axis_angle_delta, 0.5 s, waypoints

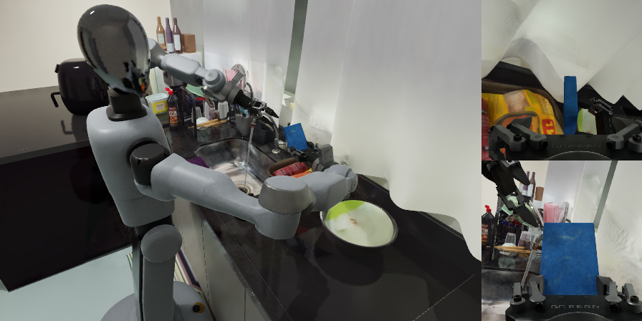R 579 -110 244, 25 97 -7, 95 -24 18, 62. L 531 -19 318, 60 -66 -45, -30 -71 63, 99. Camera -102 -878 758, 41 76 -51, 88 -48 0

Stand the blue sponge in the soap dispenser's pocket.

right position: 0.0 0.0 0.0; gripper: 6.0
left position: 2.9 -3.3 -2.3; rotation: -0.98 -0.10 0.14 0.1; gripper: 1.8
